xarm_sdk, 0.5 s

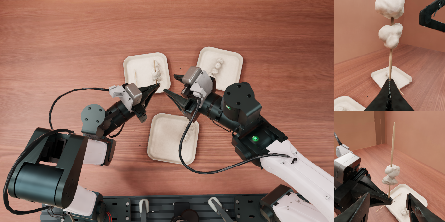R 290 19 260, 57 80 -19, 82 -57 3, 43. L 319 67 184, 58 -81 5, -81 -58 2, 1. Camera 19 28 894, 31 1 -95, -2 -100 -2
right.set_servo_cartesian([290.4, 19.4, 259.5, 171.9, -78.9, 62.9])
right.set_gripper_position(404)
left.set_servo_cartesian([318.5, 67.1, 183.9, 17.5, -86.8, 108.0])
left.set_gripper_position(11)

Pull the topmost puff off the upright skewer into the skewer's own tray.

right.set_servo_cartesian([311.9, 43.6, 265.2, 182.3, -78.4, 53.2])
right.set_gripper_position(408)
left.set_servo_cartesian([318.3, 66.9, 184.1, 17.3, -86.8, 108.2])
left.set_gripper_position(0)
